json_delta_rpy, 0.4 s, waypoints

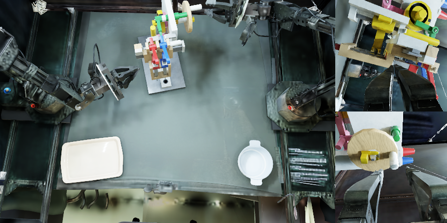R 242 -110 274, -3 100 0, 0 0 100, 35. L 61 118 187, 57 -82 0, 30 21 93, 0. Camera -303 -5 972, 27 2 -96, 4 -100 -1

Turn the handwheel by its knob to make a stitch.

{"right": {"position": {"x": -1.5, "y": 31.0, "z": 1.1}, "rotation": {"roll": 0.0, "pitch": -0.5, "yaw": 0.3}}, "left": {"position": {"x": -0.4, "y": -0.1, "z": 0.0}}}
